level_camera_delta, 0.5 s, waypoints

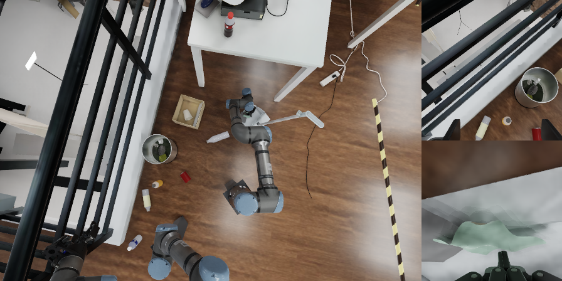R 379 1812 417, 28 84 -46, 85 1 52, 0. L -530 862 -288, -28 87 40, 81 0 58, 88. Camera 1837, 0 99 10, 100 0 0

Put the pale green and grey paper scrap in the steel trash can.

R499468501509510499540
